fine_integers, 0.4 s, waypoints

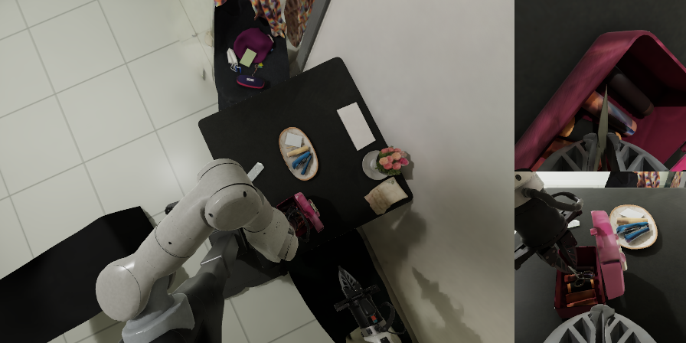R 455 -98 206, 0 87 -50, 100 0 0, 0. L 398 99 54, 36 5 -93, 64 71 29, 6. Camera 316 275 940, 4 6 -100, 91 -42 1
45453,-9769,20563,-15843,-15822,-9118,0,39842,9883,5354,10488,25989,2637,626

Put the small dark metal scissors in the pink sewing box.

45452,-9765,20565,-15825,-15837,-9142,0,40257,9916,4269,10454,25979,2639,0
